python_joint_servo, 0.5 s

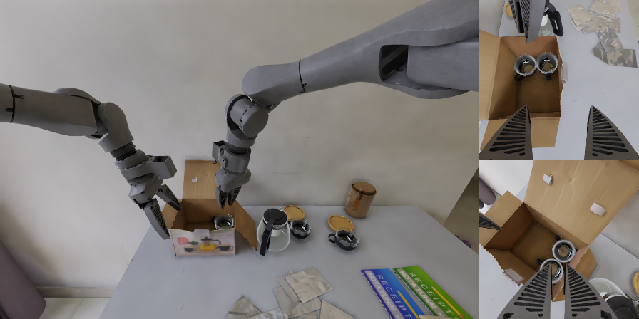R joints 46 -11 -120 -83 153 -48 -33, 397 71 175, 24 18 -96, 60 -80 0, 23. L joints -60 63 144 -105 -44 19 -59, 332 233 162, 0 -34 -94, -100 2 0, 107. Base. Camera -117 25 600, 89 0 -45, 0 -100 0
right.servo_j([0.797, -0.200, -2.101, -1.443, 2.662, -0.833, -0.569])
right.gripper.move(0.023)
left.servo_j([-1.051, 1.102, 2.517, -1.834, -0.763, 0.328, -1.025])
left.gripper.move(0.107)
base.move(0.000, 0.000, 0.000)

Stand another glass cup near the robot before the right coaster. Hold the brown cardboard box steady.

right.servo_j([0.768, -0.155, -2.098, -1.395, 2.665, -0.828, -0.570])
right.gripper.move(0.024)
left.servo_j([-1.058, 1.097, 2.526, -1.834, -0.772, 0.325, -1.020])
left.gripper.move(0.108)
